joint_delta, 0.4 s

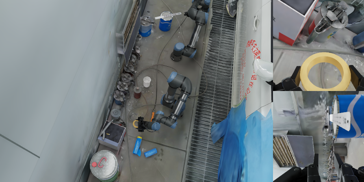R joints -198 -134 -65 -164 143 -93, -78 -885 248, 94 34 2, 2 1 -100, 28. L joints -24 -84 -125 -62 48 52, 445 617 197, 61 -29 -73, 8 -90 42, 80. Camera 433 1405 2482, 1 -45 -89, -100 -7 2

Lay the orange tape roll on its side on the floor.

R500500500500500500501 L608478301641376863460
